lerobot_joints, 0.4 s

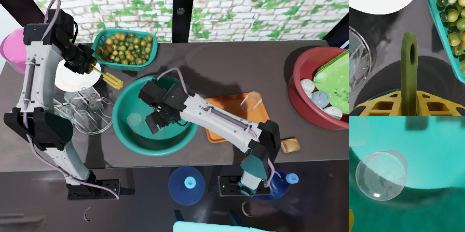R joints 55 107 99 -71 6 26, 241 5 165, 19 11 -97, 48 -88 -1, 93. L joints 0 117 128 -82 5 -56, 448 295 233, 33 -7 -94, 77 -56 31, 9. Camera -24 -17 823, 39 -1 -92, -3 -100 0
{"right_j1.pos": 55.1, "right_j2.pos": 106.9, "right_j3.pos": 99.5, "right_j4.pos": -71.0, "right_j5.pos": 5.9, "right_j6.pos": 25.6, "right_grip.pos": 99, "left_j1.pos": -0.2, "left_j2.pos": 116.7, "left_j3.pos": 127.8, "left_j4.pos": -81.7, "left_j5.pos": 4.6, "left_j6.pos": -56.3, "left_grip.pos": 9}

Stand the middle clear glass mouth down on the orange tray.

{"right_j1.pos": 58.4, "right_j2.pos": 111.3, "right_j3.pos": 102.9, "right_j4.pos": -70.1, "right_j5.pos": 7.8, "right_j6.pos": 30.1, "right_grip.pos": 100, "left_j1.pos": -0.2, "left_j2.pos": 116.7, "left_j3.pos": 127.8, "left_j4.pos": -81.7, "left_j5.pos": 4.6, "left_j6.pos": -56.3, "left_grip.pos": 0}
